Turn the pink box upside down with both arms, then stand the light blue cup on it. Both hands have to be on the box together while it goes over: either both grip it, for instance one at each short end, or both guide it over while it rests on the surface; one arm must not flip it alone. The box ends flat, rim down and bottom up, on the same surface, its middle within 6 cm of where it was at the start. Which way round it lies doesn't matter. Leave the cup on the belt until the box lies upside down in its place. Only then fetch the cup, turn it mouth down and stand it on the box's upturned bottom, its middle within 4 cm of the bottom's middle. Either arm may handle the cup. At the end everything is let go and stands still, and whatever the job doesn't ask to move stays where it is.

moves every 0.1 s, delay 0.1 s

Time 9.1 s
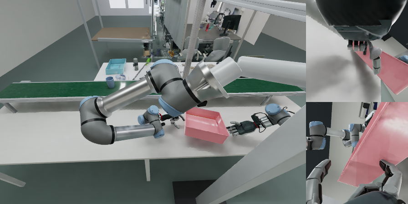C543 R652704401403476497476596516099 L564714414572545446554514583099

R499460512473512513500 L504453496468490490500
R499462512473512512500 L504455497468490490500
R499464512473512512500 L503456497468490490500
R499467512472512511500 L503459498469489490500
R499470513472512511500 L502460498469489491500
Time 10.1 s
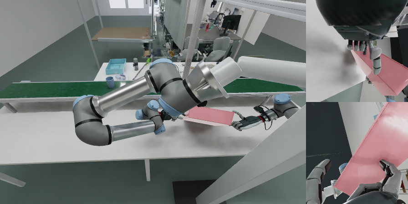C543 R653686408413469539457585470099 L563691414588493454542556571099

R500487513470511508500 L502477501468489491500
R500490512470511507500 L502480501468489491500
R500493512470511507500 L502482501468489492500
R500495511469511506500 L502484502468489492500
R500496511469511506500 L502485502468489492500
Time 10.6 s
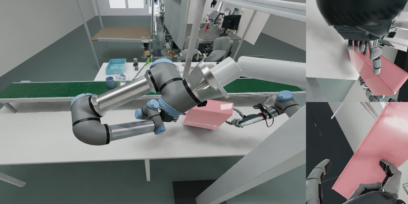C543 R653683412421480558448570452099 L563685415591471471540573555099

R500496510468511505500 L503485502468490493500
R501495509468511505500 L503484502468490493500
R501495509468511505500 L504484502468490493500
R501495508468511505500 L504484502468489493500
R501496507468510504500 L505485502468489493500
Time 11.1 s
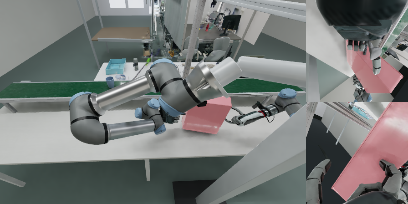C543 R654683415429500570439549438099 L562682416591458494541585534099

R502496506468510504500 L505486502468489494500
R502497505468510504500 L506487501468490494500
R503497504468510503500 L506487501468490494500
R503498503468510503500 L506489501468490494500
R503499502467510503500 L506490502468490495500
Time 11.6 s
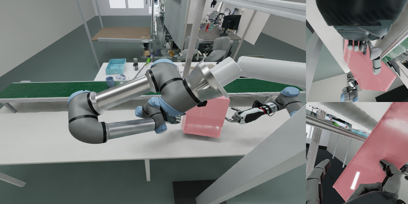C543 R655684416437524574431526432099 L562679418587455520544589510099

R504501501467510502500 L506492502468490495500
R504503501467510502500 L506495502468490496500
R505508500468510501500 L507498502469490496500
R505510499469510501500 L507501502470490496500
R503509500475508501500 L506501501476492497500
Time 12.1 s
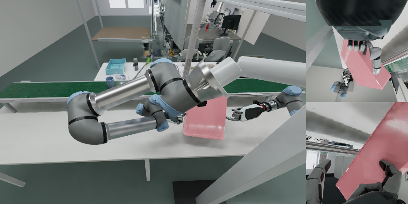C543 R657685417445549568424504435099 L562678419581461545549586486099

R502509500479507500500 L506503501480493497500
R501509500482506500500 L506504501483494498500
R501509500484506500500 L506505501484495498500
R501509500485505500500 L507505501485495498500
R500506501488504500500 L506503500489497498500
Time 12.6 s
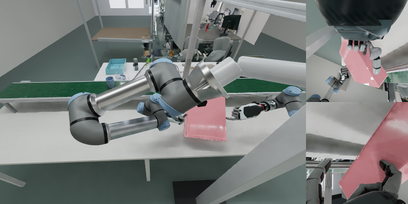C543 R659689416450564559419491442099 L563680420576471559553580472099

R500506501490504500500 L506503500490497498500
R499505501491503500500 L506502500492498499500
R499505501492503501500 L506503500493498499500
R498505501493503501500 L506503500493498499500
R498504501493503501500 L506503500494498499500
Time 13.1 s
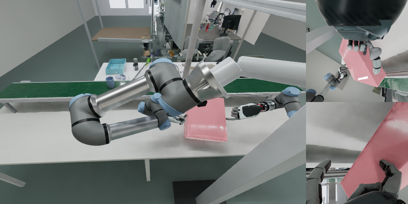C543 R660691416453571553417485446099 L563682420573477565555576465099

R498503501494502501500 L506502499494499499500
R498503501495502501500 L506502499495499499500
R498503501495502501500 L505502499495499499500
R498501501496501501500 L505501499496499498500
R499501501497501501500 L505500499497499498500
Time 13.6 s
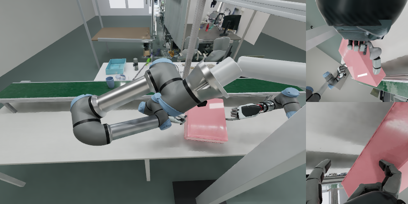C543 R660693416455575549416482449098 L563684421571481568556574462099

R499501501497501500500 L505500499497500498500
R499501501 L505500499
R498501501497501500500 L505500500497500499500
R498502501497501500500 L505501500
R498502501497501500500 L505501500497499499500
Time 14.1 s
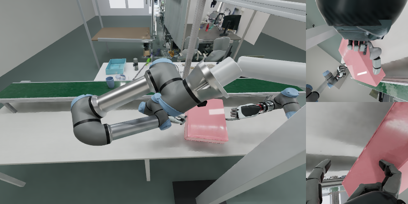C543 R660694415456577547415481451098 L563685421570483569557572460099

R498502501497501501500 L505501500
R498502501497502501500 L505501499497499499500
R498502502497502501500 L505501499
R498501502 L505500499
R498500501 L505499499
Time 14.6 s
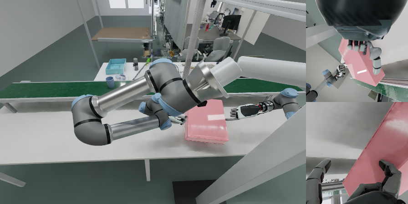C543 R660696416457578545414480453098 L564686421569485571557571459099

R498499501 L505498499
R498498501 L505498499
R497498501 L505498499
R497498501 L505498499
R497498501 L504498499
R497497501 L504497499
R497497501 L504497499
R497497501 L504497499
R497497501 L504497499
R497497501 L504497499
R497497501 L504497499
R497500500498500501500 L504500500498500499500
R498504500496501500500 L505503500496499499500
R499515499491504499500 L505515501490496499500
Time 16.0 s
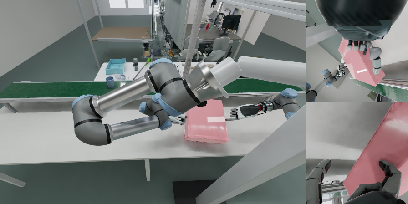C543 R661696416457579544414479454098 L564687421569486571557570458099

R500526499486506498500 L505526502486493498500
R500540499482509497500 L504541502483491498500
R500552498480510496500 L504552503481490498500
R500559498481510496500 L504559502482490498500
R499563498482509496500 L504563502483491498500
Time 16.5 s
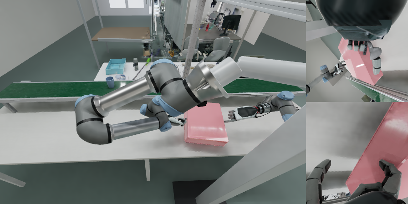C543 R661706415463586534410476463098 L564696422563496577562563453099

R499557498485508497500 L504558502486492498500
R498550499487506497500 L504551502488494499500
R499538499491505498500 L503539501491496499500
R499528499493503499500 L502529501494497499500
R501519499496502500500 L500519501496498499500
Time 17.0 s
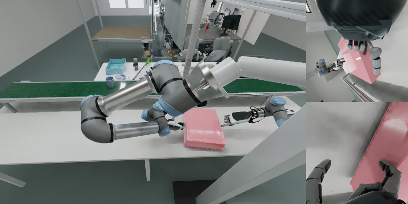C543 R662722414469592523407476474097 L564713423557507582566556450099

R503513499 L499512501
R503509499 L498508501
R504507499 L497505501
R504505499 L498503500
R503503499 L499502500
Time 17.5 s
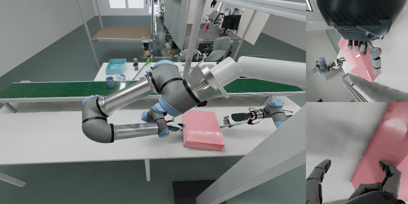C543 R662726414469593521406475475097 L563717423556508583567554449099

R502502500
R501502500
hold
hold
hold
hold
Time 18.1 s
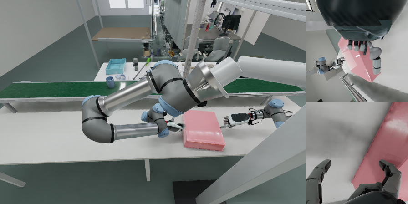C543 R663727414470593521406475475097 L563718423556508583567554449099

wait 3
R503499499 L495498501
R507499499 L489497502
R519498497 L475493509501497500500
R530497495 L463489516501495501500
R542489493 L445482528501489502500
R552481491 L431475537501485502500
